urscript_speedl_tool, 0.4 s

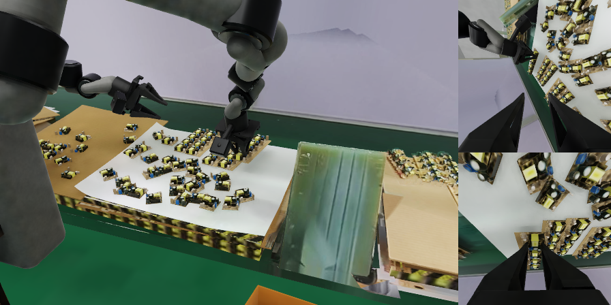R 31 459 841, 13 96 24, -88 -1 48, 23. L -187 357 889, 88 47 -7, -48 88 -6, 41. Camera 522, 0 48 88, 100 0 0

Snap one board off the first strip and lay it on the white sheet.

speedl(in_tool([0.048, 0.003, -0.095, -0.30, 0.00, -0.05]), a=5) # right
rq_move(255) # right
speedl(in_tool([0.012, -0.017, 0.128, 0.05, 0.28, 0.29]), a=5) # left
rq_move(138) # left
